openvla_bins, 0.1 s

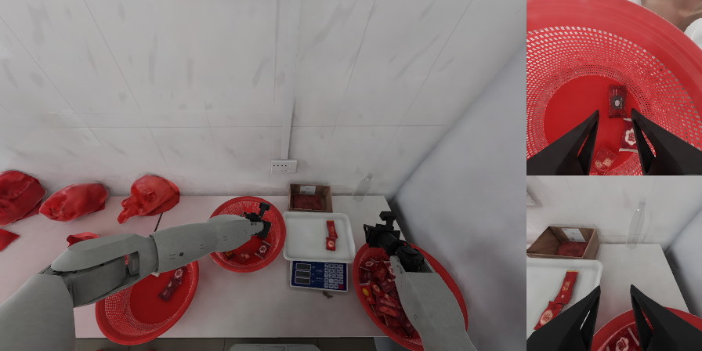R 429 204 792, 0 -24 97, 100 0 0, 45. L -12 237 902, 15 31 94, 93 29 -24, 49. Base. Camera 912, 0 -66 -75

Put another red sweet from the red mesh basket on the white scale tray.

128 128 128 128 128 128 129 128 127 130 129 128 127 138 128 128 128
